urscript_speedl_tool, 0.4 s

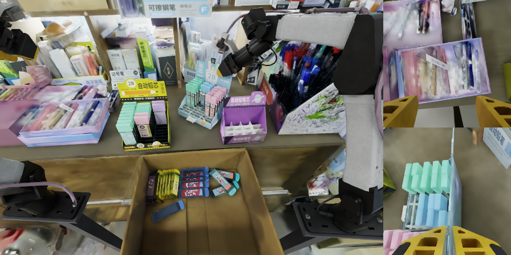R 104 325 599, -67 70 25, 53 21 82, 3. L -452 184 444, 1 88 48, 100 1 -4, 51. Camera 492, -1 72 69, 100 2 0

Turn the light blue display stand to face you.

speedl(in_tool([-0.015, 0.005, 0.024, 0.03, -0.06, 0.02]), a=5) # right
rq_move(252) # right
speedl(in_tool([0.000, 0.000, 0.000, 0.00, 0.00, 0.00]), a=5) # left
rq_move(113) # left
